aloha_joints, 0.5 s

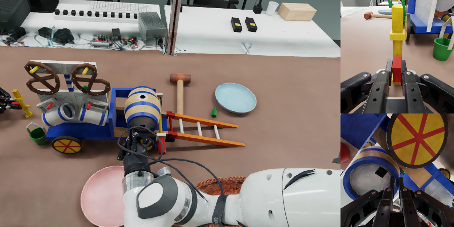R joints 98 63 -26 -75 -75 116 -86, 342 205 132, 99 12 -12, -16 75 -65, 8. L joints 41 61 -7 -78 -47 80 148, 534 653 55, -2 -98 -21, -100 2 0, 12. Camera -107 182 745, 65 -14 -75, -9 -99 10
[0.720, 1.073, -0.121, -1.362, -0.823, 1.392, 2.576, 0.14, 1.717, 1.101, -0.450, -1.301, -1.308, 2.025, -1.509, 0.09]

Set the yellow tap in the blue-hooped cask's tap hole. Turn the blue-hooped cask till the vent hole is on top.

[0.720, 1.073, -0.121, -1.362, -0.823, 1.391, 2.576, 0.00, 1.727, 1.094, -0.450, -1.312, -1.313, 2.025, -1.496, 0.26]
